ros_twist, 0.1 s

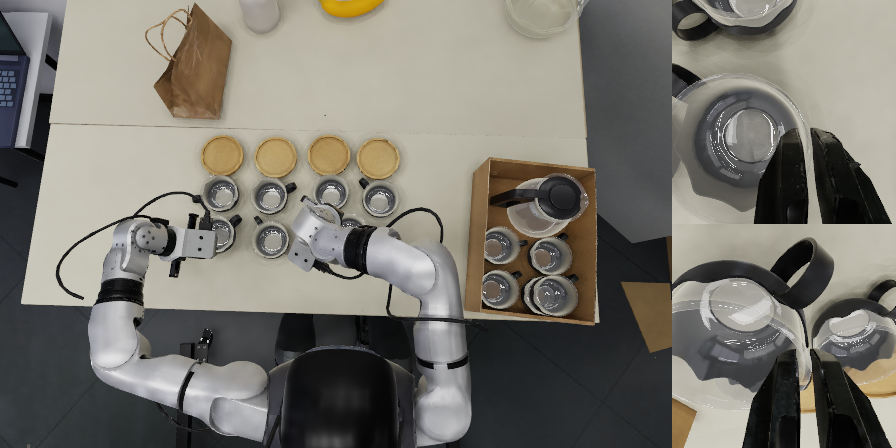R 293 20 96, 22 -18 -96, 53 85 -4, 4. L 232 260 64, -2 -47 -88, -100 6 -1, 4. Camera 142 1 896, 18 2 -98, 3 -100 -1

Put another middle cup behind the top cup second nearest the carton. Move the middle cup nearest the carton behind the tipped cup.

right_twist: {linear: {x: 0.008, y: 0.040, z: -0.037}, angular: {x: 0.02, y: -0.04, z: 0.00}}
right_gripper: {position: 0.000}
left_twist: {linear: {x: 0.000, y: 0.000, z: 0.000}, angular: {x: 0.00, y: 0.00, z: 0.00}}
left_gripper: {position: 0.000}
